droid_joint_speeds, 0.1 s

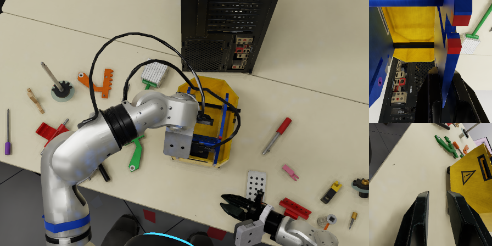R joints -43 -73 79 12 -4 -58 -5, 219 -82 58, 17 92 -36, 68 16 72, 19. L joints -126 41 -103 22 -2 -35 -67, 356 54 202, 42 6 -91, -12 99 1, 6. Camera 81 -28 942, 31 10 -95, 30 -96 0

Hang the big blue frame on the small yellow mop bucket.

[0.00, 0.00, 0.00, 0.00, 0.00, 0.00, 0.00, 0.77, -0.01, 0.01, 0.00, -0.04, -0.01, 0.03, -0.01, 1.00]
